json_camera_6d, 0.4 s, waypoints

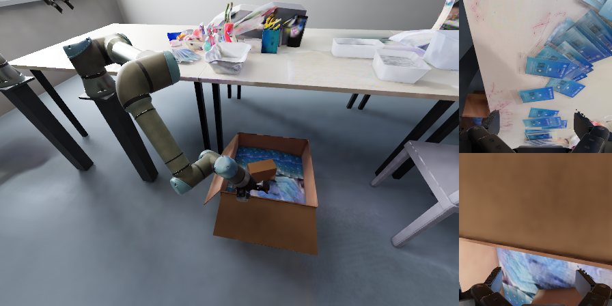R 138 186 881, 51 46 73, -85 15 50, 87. L -965 -854 1096, 59 62 52, 14 -71 69, 88. Camera 450, -2 -69 -72
{"right": {"position": [0.138, 0.186, 0.881], "rotation": [-0.128, 0.875, -0.468, -0.851, 0.145, 0.504], "gripper": 0.087}, "left": {"position": [-0.965, -0.854, 1.096], "rotation": [-0.797, 0.329, 0.506, 0.142, -0.712, 0.687], "gripper": 0.088}}

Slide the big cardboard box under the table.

{"right": {"position": [0.141, 0.205, 0.844], "rotation": [0.046, 0.838, -0.543, -0.835, 0.331, 0.440], "gripper": 0.088}, "left": {"position": [-0.965, -0.854, 1.096], "rotation": [-0.797, 0.330, 0.506, 0.141, -0.713, 0.687], "gripper": 0.087}}
